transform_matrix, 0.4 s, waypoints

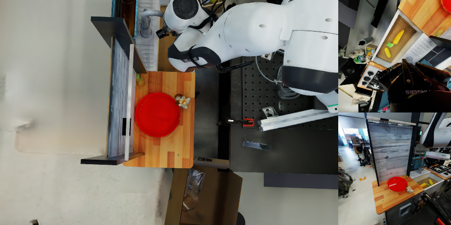R 571 -187 139, 13 -16 -98, 79 61 0, 1. Camera 547 225 1275, 1 -9 -100, -100 -7 0
matrix: -0.598 0.791 0.129 0.571 0.774 0.612 -0.164 -0.187 -0.209 0.002 -0.978 0.139; gripper: 0.001

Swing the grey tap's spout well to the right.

matrix: -0.675 0.724 0.145 0.568 0.708 0.690 -0.150 -0.219 -0.208 0.002 -0.978 0.137; gripper: 0.000
